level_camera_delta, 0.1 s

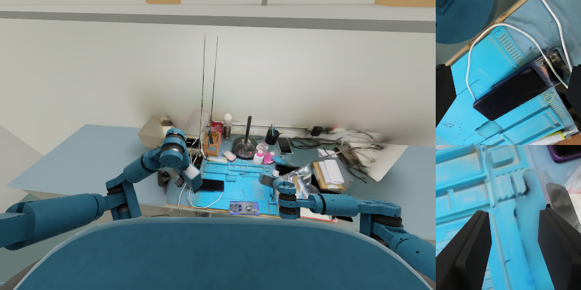R 280 726 405, 14 80 58, 94 6 -32, 30. L -129 606 316, 0 100 0, -72 0 69, 72. Base. Head 0 48. Camera 782, -1 74 68, 100 1 0

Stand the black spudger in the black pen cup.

R501519435489502498499 L500500500500500500499 B500500500 E500499
